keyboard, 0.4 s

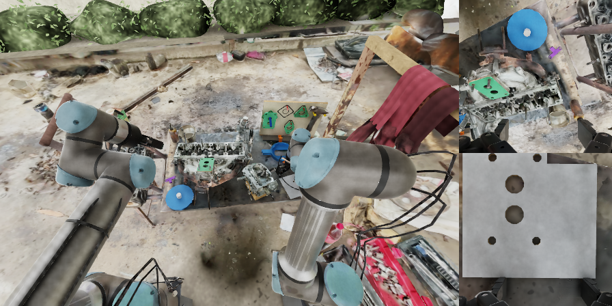R 302 925 600, 0 100 0, -95 0 -31, 88. L -301 548 500, 18 85 50, -94 0 34, 82. Camera 924, -1 77 63, 100 2 0

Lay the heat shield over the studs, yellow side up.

R> a2 s13 q6 x1 L> x1
